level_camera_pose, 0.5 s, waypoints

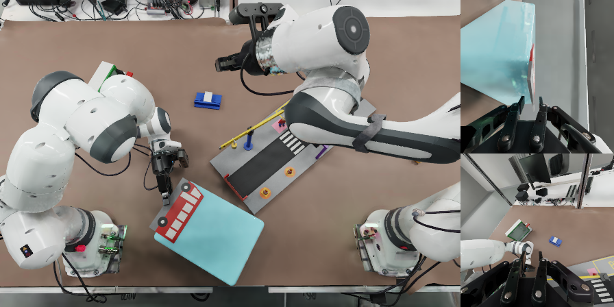R -15 567 437, -55 74 39, 82 37 44, 30. L -225 943 161, 23 -1 -97, 0 -100 1, 34. Camera 1045, -1 94 34, 100 1 0
R496642359445574539582537544030 L444736290523499403500400501034

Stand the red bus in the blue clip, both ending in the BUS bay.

R495642360445574539582537545030
